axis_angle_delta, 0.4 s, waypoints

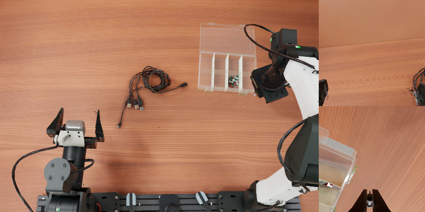R 328 -288 89, 2 0 -100, -94 -33 -2, 7. L 244 240 173, 100 -3 -9, -4 -99 -13, 93. Camera 43 19 881, 30 1 -96, -1 -100 -1

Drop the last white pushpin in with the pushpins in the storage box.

right position: 4.6 4.4 -1.3; rotation: 0.03 0.42 0.91 5.0; gripper: 0.0
left position: 0.0 0.0 0.0
